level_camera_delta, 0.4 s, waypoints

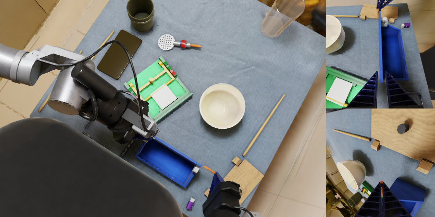R 149 819 -50, 15 79 59, -42 60 -68, 4. L -33 802 61, 59 72 -36, -52 0 -85, 17. Camera 904, 0 99 17, 100 0 0

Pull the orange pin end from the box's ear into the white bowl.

R524486564498499501496 L500500500500500500503
